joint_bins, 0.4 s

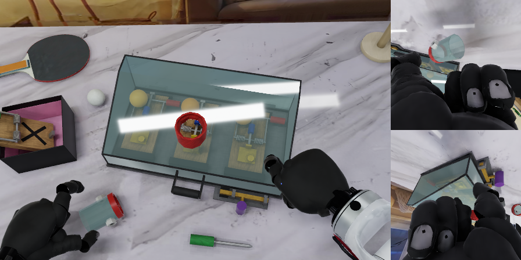R joints -106 -47 69 -115 -74 -8 10, 382 -139 99, 21 19 -96, -95 -19 -25, 36, tips -60 -108 191, -48 -153 203, -50 -116 104, -25 -109 113, -14 -107 107. L joints 135 -55 -89 -116 49 3 6, 317 229 74, 33 -62 -72, 91 42 5, 69, tips -42 96 214, -27 177 219, -23 116 122, -2 109 119, 11 106 111. Camera 158 -5 698, 47 4 -88, 2 -100 -4

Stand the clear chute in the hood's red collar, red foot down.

128 128 128 128 128 128 128 108 128 128 128 128 128 128 128 128 128 128 128 128 128 128 128 133 128 121 128 118 128 127 194 128 128 128 128 128 128 128 128 128 128 128 128 128 128 128
